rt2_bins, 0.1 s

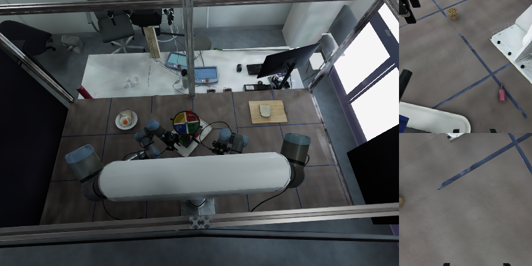R 336 -202 170, 0 1 -100, 51 86 1, 62. L 359 126 224, -22 -47 -86, -87 50 -5, 35. Camera -192 -6 1651, 42 -3 -91, -7 -100 0

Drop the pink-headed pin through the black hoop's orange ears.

0 125 126 126 128 128 134 74 125 128 124 127 130 127 154
